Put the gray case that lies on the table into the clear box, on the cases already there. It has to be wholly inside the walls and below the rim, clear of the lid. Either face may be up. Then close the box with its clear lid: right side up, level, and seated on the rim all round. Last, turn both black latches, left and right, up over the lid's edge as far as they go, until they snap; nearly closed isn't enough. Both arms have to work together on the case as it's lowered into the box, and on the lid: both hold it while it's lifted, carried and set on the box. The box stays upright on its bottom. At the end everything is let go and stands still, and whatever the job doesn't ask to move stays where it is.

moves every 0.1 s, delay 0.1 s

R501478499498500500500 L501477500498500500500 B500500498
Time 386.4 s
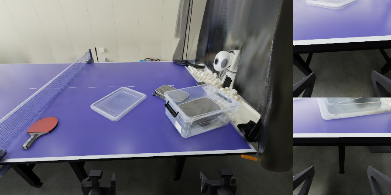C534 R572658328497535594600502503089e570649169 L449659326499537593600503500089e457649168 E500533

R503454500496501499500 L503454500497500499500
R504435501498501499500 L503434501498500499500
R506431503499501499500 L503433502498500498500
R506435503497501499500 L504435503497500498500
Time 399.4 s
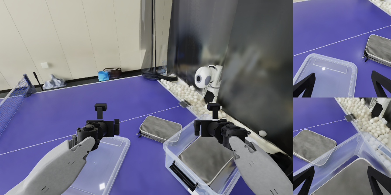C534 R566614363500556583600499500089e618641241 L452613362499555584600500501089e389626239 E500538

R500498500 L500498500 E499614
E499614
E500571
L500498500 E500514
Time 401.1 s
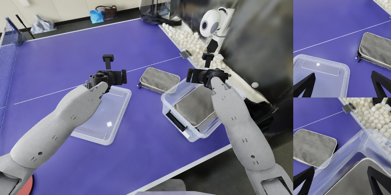C558 R564629369503567574599505491089e602641241 L459628369507561579600494496089e392620242 E500556

R498492512495504503500 L509495511497502499500
R496495507494503501500e482471501 L506495508e505469502
R496492504494503500500e484465499 L506494504499501499500e503464498
R495492515493505503500e474462509 L511495514496503498500e513465509
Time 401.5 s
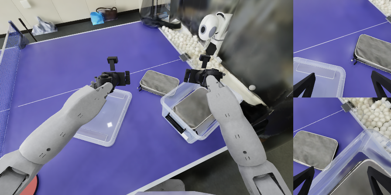C558 R563636373505570571599507487089e596642243 L464638372511564576599491493089e395621245 E500556

R495494513491505503500e475462508 L505492516497501498500e514467507
R491492518492504505500e471460514 L514488521497502497500e521468514
R495487512492504502500e478459510 L513491512497502497500e516467507
R498489511492504501500e479459509 L511495510497501498500e515467505
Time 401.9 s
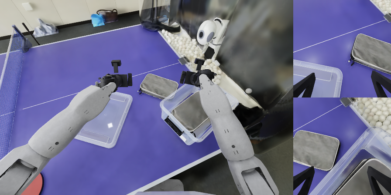C558 R562647379505577564597510480089e587643246 L466648379514567573599488492089e398622249 E500556

R494490517492505504500e472457515 L514494516496503498500e519466512
R495493514491505503500e474457513 L510494514497502499500e517465509
R491490519491505505500e469453520 L515490521497503497500e522465516
R492487512492504503500e478454515 L513489513498503497500e518465510
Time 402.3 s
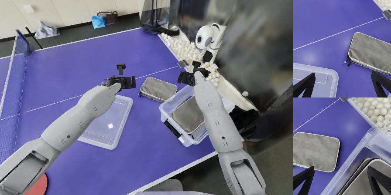C558 R560658384504582557596513474089e579642251 L471658384520569569598483488089e403623254 E500556

R496489512492504503500e480453515 L508493512497501499500e518465509
R493490517490504505500e476449522 L515494516496503498500e523464516
R491495524487506508500e470442533 L520499526493504497500e531461526
R491491524489506507500e471443533 L521493526495504497500e532462526
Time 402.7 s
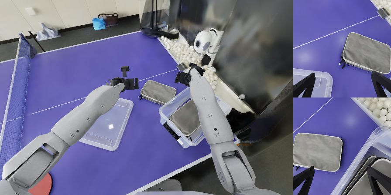C558 R560670390502589546593516466089e571639259 L475672390524574563597480486089e410624260 E500556

R488490525490505507500e472450535 L523492527495504496500e531469528
R487496526490505508500e475451538 L523500527494505496500e533471531
R488499525491505508500 L521506525493505497500
R490506524493504507500 L523508525494505497500
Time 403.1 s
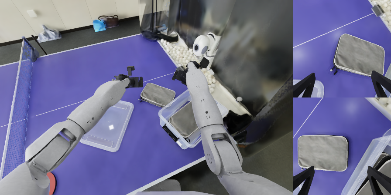C558 R557677399495594534588520456089e563631272 L484681399533577555594473481089e422622272 E500556

R490514522493504507500 L521513526494505498500
R493519522493504507500 L521517526494505498500
R496511515495503505500e509474525 L516509517496503498500
R499515511497502503500e512478520 L513512514497502499500
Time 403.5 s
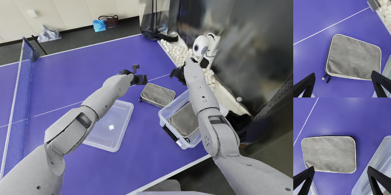C558 R552685405488596526584523451089e560621283 L490687407539579548592468478089e433617282 E500556

R504522512498502502500 L514521513497503498500
R509532510497503502500 L507532515496502500500
R508519506498502500500 L512516510
R504517504 L513515509499502500500e552479519
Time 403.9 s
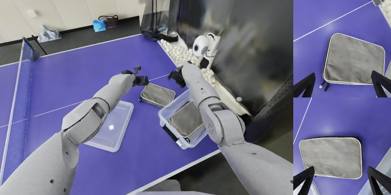C558 R552697408485596522582525448089e562612293 L493699411542581542591465477089e449612291 E500556

R501523505 L512519509499502499500
R503530501e494484522 L507525507e564491518
R501519503e501515505 L508519506e543502513
R494516500e505526498 L510515503e522510507
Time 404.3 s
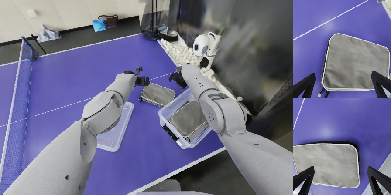C558 R553700411486596524581525447089e561605297 L495701414542581541590465476089e464606296 E500556

R498521499 L510517502499502498500
R506524500 L503520503
R510524500 L499523503
R506523499 L501520503
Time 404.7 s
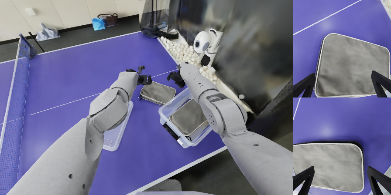C558 R551698411486596524582525448089e562606297 L499698415545580540589462474089e469603297 E500556

R502521499 L501516502499501500500
R501516500 L500513502
R502511501 L500510502
R502510501 L501510502
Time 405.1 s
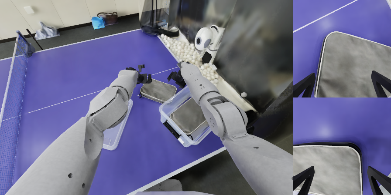C558 R551697410486596523582525448089e563608295 L499696416545580539589462474089e469602298 E500556

R503510500 L501510501
R503512500 L501510501499501500500
R503511499 L500507500
R503507499 L500505500
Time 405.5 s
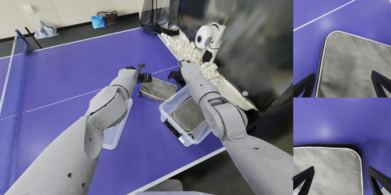C558 R551696410486596523582525448089e563609294 L499695416546580538589462474089e469601299 E500556

R503503500 L500502500
R503501501e505499502 L499502500
R503501501e505498503 L498502499
R505501501 L498503499
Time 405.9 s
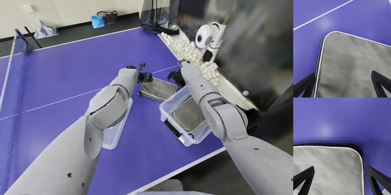C558 R550697409485596523582525448089e564610294 L500694416546580538588462473089e469601299 E500556

R505500501 L498502500
L499503499
R498502500e500498502 L501503499
R498502500e499497503 L500503499e503500501
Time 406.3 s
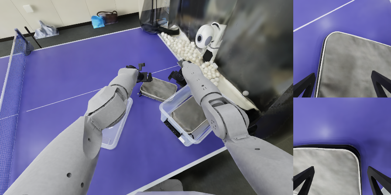C558 R552696410486596523582525448089e564610294 L499694417546580538589462473089e468602299 E500556

R498502500
R498502500
L505498502
L503499502
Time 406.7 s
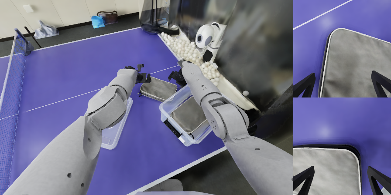C558 R552696410486596523582525448089e564610294 L497695416545581538589462474089e468602299 E500556

L502500501
hold
L499502500
L498503499
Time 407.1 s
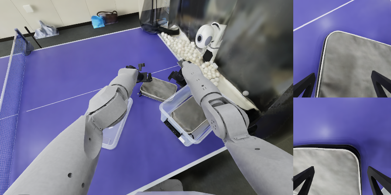C558 R552696410486596523581525448089e564610294 L499694416546580538589462474089e469601299 E500556

L499502500
hold
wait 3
R501511500499500501500 L500511500
R501521500 L499520501
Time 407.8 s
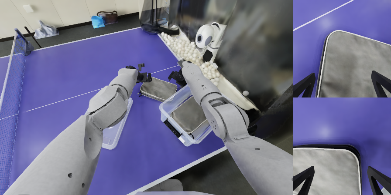C558 R553696410485596523581525447089e564610295 L498694417546580538589462474089e469602299 E500556

R501529501499501501500 L497530501500499500500
R501532500 L497535500
R500529498 L498530499
R498522499 L499524499
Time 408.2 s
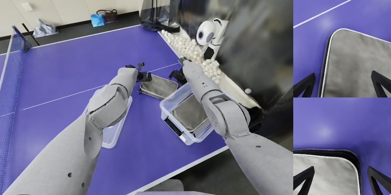C558 R553695411485596523581525447089e564606296 L498694417545580539589462474089e469600299 E500556

R497514499e499508503 L501514499
R494506501e498500505 L503507499
R492505499e495494506 L507502499
R490504500 L510499499e482514494
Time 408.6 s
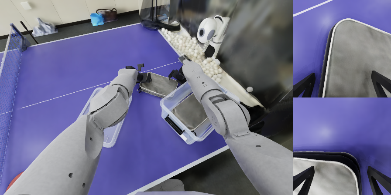C558 R552695412485596523581526447089e564606297 L498695416545581538589462475089e469601299 E500556

R487503500 L512500498e480516493
R484503500 L512503493
R481504499 L506504496
R482503499 L511502496
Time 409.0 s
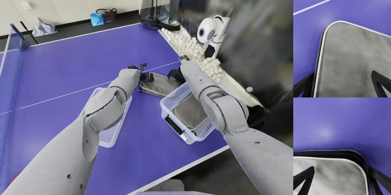C558 R550695413486596523580525446089e561602299 L501694417544581540590464475090e465604297 E500556

R483503499e488486508 L512500496
R484503498e491491506 L513499495
R484502497 L513498495499501497500
R484501497 L513497496499501497500
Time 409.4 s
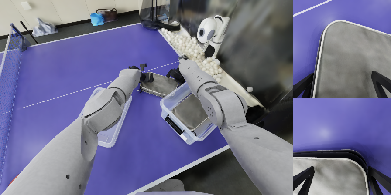C558 R550694413488596523581523446090e559600301 L501695417541582540591466476090e463605297 E500556

R485497496 L513491497499502497500
R485492497 L512486498498502497500
R483486502501499503500e507514493 L510478503498503496500
R480480507502500502500e506508497 L508473507498504496500e499493506
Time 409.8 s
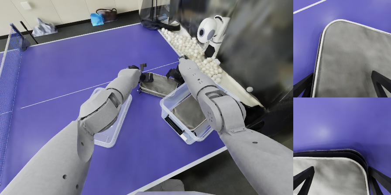C558 R548693412488597521580522445090e560603298 L500693415540584537591466476090e460605297 E500556

R481468514504499501500 L507461512497504497500e500486510
R480458518505498500500 L506454514497504498500
R479455517505497501500 L506451511497502498500
R478456515505495502500 L505451508497500497500
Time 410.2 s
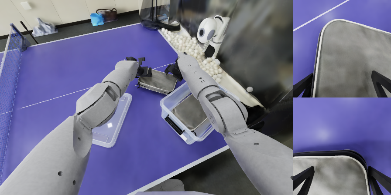C558 R546682416491597524581521445090e562605297 L498682419540586532591466475090e458601299 E500556

R479454514504491501500 L506451501496497496500
R481451513504489501500 L507451496496496497500
R484447513505488501500 L511446493497495496500
R482445513505487503500 L509440491497492497500e452479504
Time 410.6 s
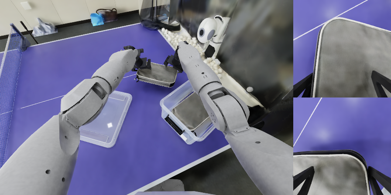C558 R544666420492596527587520455090e563603299 L496667419538588530592466483090e447598300 E500556

R481446512504487504500 L509433489496490498500e458484501
R481444512505487503500e522481513 L509431486496490497500e465487500
R482450511505488503500e533478513 L511438486496492497500e473489500
R486455510504489503500e537474514 L514446487497494495500e481489501
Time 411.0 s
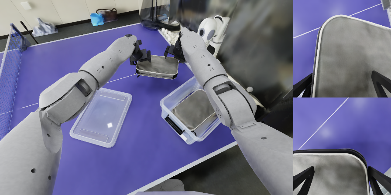C558 R540647424487595529593521471090e569597302 L493647416530591530595469500090e434592301 E500556

R493468508503493503500e523481510 L520465493500498494500
R493480506503497503500 L518482499501501495500
R487493501501498503500 L513495498500502497500
R485503496500498503500 L512498497500502497500
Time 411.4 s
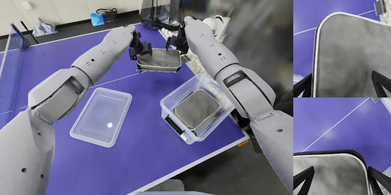C558 R542637427486594532594522476090e576591305 L495638415532590531594466503090e430590301 E500556

R486502496500498503500 L511498497500502497500
R486500497500498503500 L511496498500502497500
R487499499500498503500 L511495498500501497500
R487498499500498503500 L511495499500501497500
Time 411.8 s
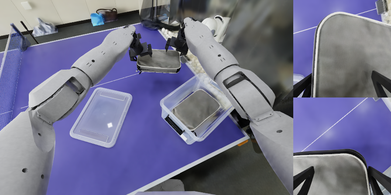C558 R541639427486594531594522476090e576592305 L495639415531590531594466503090e430590301 E500556

R488499499500498503500 L510495499500501497500
R489499499 L510495499500501497500
R489499499 L510496499500501497500
R489499499 L510496499500501497500
R489499499 L509496499500501497500
R489499499 L510496499500501497500
R489498500 L510496499500501497500
R489498500 L509496499500501497500
R489499499 L510496499500501497500
R489500499 L510496499500501497500
R489499499 L509496499500501497500
R489498500 L510496499500501497500
R489499499 L509496499500501497500
R489498499 L510496499500501497500 B498505497
R489499499 L510496499500501497500 B496509495
R489498500 L510496499500501497500 B494514493
R489498500 L510496499500501497500 B492516492
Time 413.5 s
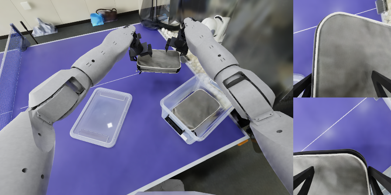C558 R541639427485594531594523476090e576592305 L495639415531590530594466503090e430590300 E500556

R489498499 L510496499500501497500 B491517492
R489499499 L510496499500501497500 B490517491
R489499499 L510496499500501497500 B490516492
R489498499 L510496499500501497500 B490516491
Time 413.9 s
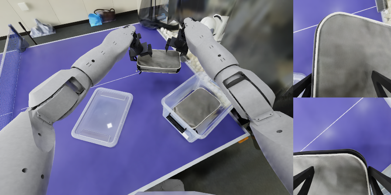C558 R541639427485594531594523476090e576592305 L495639415531590530594466503090e430590301 E500556

R489498500 L510496499500501497500 B490516491
R489498500 L509496499500501497500 B490516492
R489498499 L510496499500501497500 B490517492
R489499499 L510496499500501497500 B490517492
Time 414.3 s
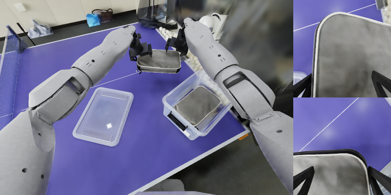C558 R541639427485594531594523476090e576592305 L495639415531590530594466503090e430590301 E500556

R489498499 L510496499500501497500 B490517492
R489498500 L510496499500501497500 B489516492
R489498500 L509496499500501497500 B489516491
R489498499 L510496499500501497500 B489516491
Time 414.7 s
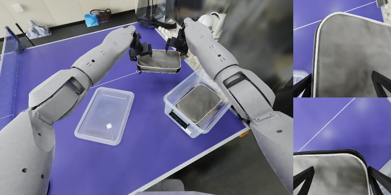C558 R541639427485594531594523476090e576592305 L495639415531590530594466503090e430590301 E500556

R489499499 L510496499500501497500 B490516491
R489499499 L509496499500501497500 B490516492
R489498500 L510496499500501497500 B490516492
R489498499 L510496499500501497500 B490516492
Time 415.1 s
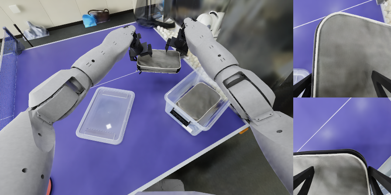C558 R541639427485594531594523476090e576592305 L495639415531590530594466503090e430590301 E500556

R489498499 L510496499500501497500 B490517492
R489498499 L510496499500501497500 B490517492
R489497500 L510496499500501497500 B490517492
R489497500 L510496499500501497500 B490516491
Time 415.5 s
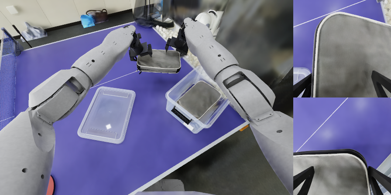C558 R541639427485594531594523476090e576592305 L495639415531590530594466503090e430590301 E500556

R489498499 L510496499500501497500 B490516491
R489499499 L510496499500501497500 B490516491
R489498499 L510496499500501497500 B490516492
R489498500 L510496499500501497500 B489516492
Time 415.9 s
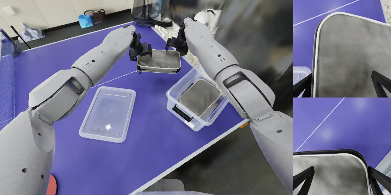C558 R541639427485594531594523476090e576592305 L495639415531590530594466503090e430590300 E500556

R489498500 L510496499500501497500 B489516492
R489498499 L510496499500501497500 B489516492
R489499499 L510496499500501497500 B490516492
R489498499 L510496499500501497500 B490516492
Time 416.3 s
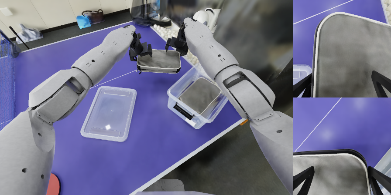C558 R541639427485594531594523476090e576592305 L495639415531590530594466503090e430590301 E500556

R489498500 L509496499500501497500 B490517492
R489498500 L510496499500501497500 B490517491
R489498500 L509496499500501497500 B490517491
R489499499 L510496499500501497500 B490516491
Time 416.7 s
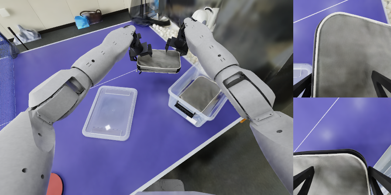C558 R541639427485594531594523476090e576592305 L495639415531590530594466503090e430590301 E500556

R489500499 L510496499500501497500 B490516491
R489499499 L510496499500501497500 B490516492
R489499499 L510496499500501497500 B490516492
R489499499 L509496499500501497500 B490516492
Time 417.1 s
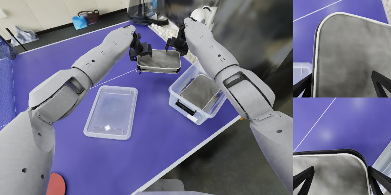C558 R541639427485594531594523476090e576592305 L495639415531590530594466503090e430590301 E500556

R489498499 L509496499500501497500 B490516492
R489498500 L510496499500501497500 B490516492
R489498500 L510496499500501497500 B490517492
R489498500 L510496499500501497500 B492512494
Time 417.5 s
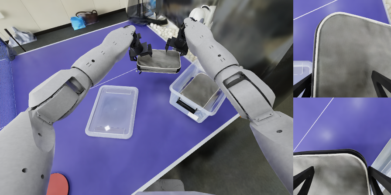C558 R541639427485594531594523476090e576592305 L495639415531590530594466503090e431590301 E500556

R489499499 L510496499500501497500 B495508497
R489499499 L509496499500501497500 B497504499
R489499499 L510496499500501497500
R489499499 L510496499500501497500
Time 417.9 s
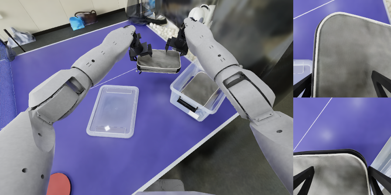C558 R541639427485594531594523476090e576592305 L495639415531590530594466503090e430590300 E500556

R489498499 L510496499500501497500
R489498500 L510496499500501497500
R497495498501494501500 L520495491500497496500
R505493495501490500500 L530494483500493495500
R517490495501488499500 L543495476500491492500
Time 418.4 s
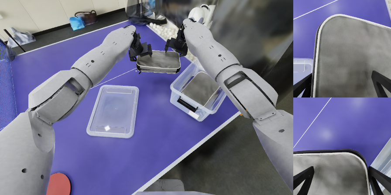C558 R542641425486595529596520481090e582589305 L496638413529590533594467509091e430592299 E500556

R521484497502487499500e553458506 L549497474499491491500
R516482497503487499500e546454506 L544498475499493492500
R514483495503485500500e543452504 L543500475500493493500
R514483493503484501500e540450503 L545500475500492493500
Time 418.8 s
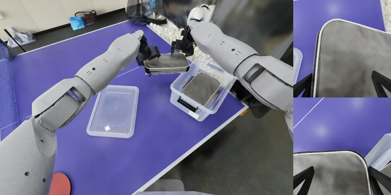C558 R551640424487595529599515494090e596577307 L508638405529588537589461523091e430597296 E500556

R514485492502484501500e534454501 L544500476500493493500
R511484490502484502500e530458499 L542497477500493495500
R507484489502484502500e526465497 L538494480501491495500
R502485490502487502500 L531490485502491496500
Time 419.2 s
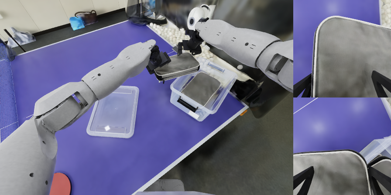C558 R562637421486595529599511513090e607564307 L523642394530587539583456535091e430598296 E500556

R500489490501488502500 L530490487503491496500
R502496486500487502500 L532494484503490497500
R502498485500488502500 L533495484502491496500
R503497484500488502500 L535495483501492496500
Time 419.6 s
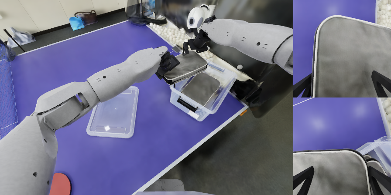C558 R568634419484594531596507528090e615557304 L534641387528585545575451544091e432598297 E500556

R502498483500487502500 L534494484501491497500e519497502
R501497482499488502500e518508488 L532492485502491498500
R502495482500489502500e520514486 L533488488503491497500
R506503479499488502500 L532489489503490497500
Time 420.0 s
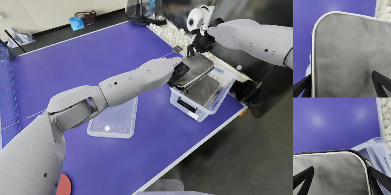C558 R572632418482592534591503542090e621557301 L546644379525583550566448554091e439601297 E500556

R508511474497488501500 L528494489502491498500
R507507477497490501500e518506487 L527491492502492498500
R503499481499491502500e516509487 L523486498503492498500
R503505481498492502500 L518486500503493498500
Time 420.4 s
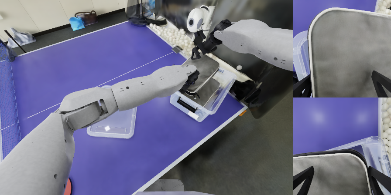C558 R576631413479592533584500554090e627559297 L558645372523582553559445560091e446602298 E500556

R505511479497493501500 L514490501503494499500
R503509482496495501500 L508489506503494499500
R501505485497496502500e508509492 L505487509503495499500
R501505486497496501500e507512492 L503486511503495499500
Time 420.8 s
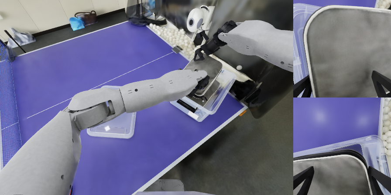C558 R579631410477592532580499560090e631560294 L564646367522581554555444562091e452602298 E500556

R503512484496497501500 L501488511503495500500
R506515483496498500500 L501490510503496500500
R505512485496497500500 L501488511503496500500
R504509486497497500500 L500487513503495500500
